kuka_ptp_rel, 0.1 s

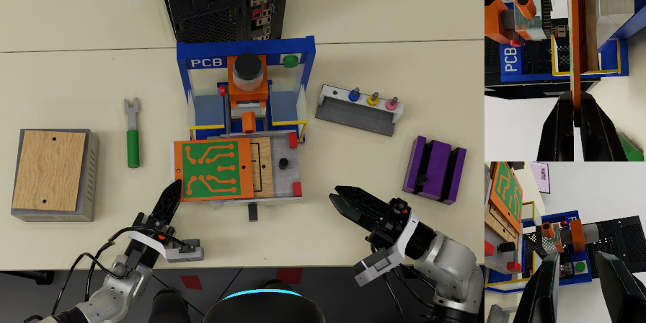R joints 0 -35 -24 -6 -7 -64 45, 242 -122 184, 52 86 3, 10 -9 99, 29. L joints -11 64 -55 -28 39 27 28, 279 115 81, 91 -42 -2, -1 2 -100, 4. Camera 70 13 938, 28 0 -96, 0 -100 0

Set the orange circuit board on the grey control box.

R: GRIP(30.4)
L: PTP_REL {A1 3.90, A2 3.44, A3 1.83, A4 -2.10, A5 -1.94, A6 0.71, A7 3.04}
L: GRIP(0.0)
